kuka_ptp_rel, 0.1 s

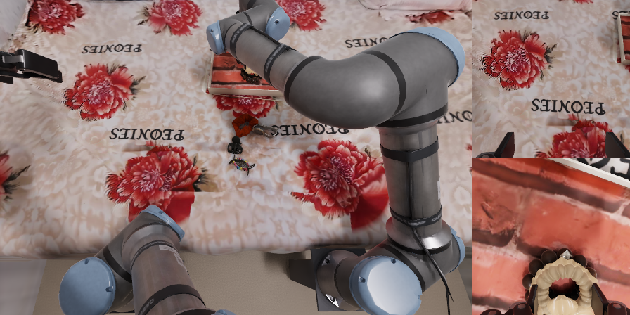R joints -61 -138 -63 -69 86 13, 760 -63 55, 4 -6 -100, 26 -96 7, 54. L joints -43 -53 -111 -85 71 42, 370 374 419, 47 2 -88, 2 -100 -1, 88. Camera 60 1 763, 39 0 -92, -1 -100 0

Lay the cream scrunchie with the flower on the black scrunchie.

R: PTP_REL {A1 0.02, A2 0.00, A3 -0.25, A4 0.41, A5 -0.05, A6 -0.16}
R: GRIP(44.0)
L: GRIP(87.6)
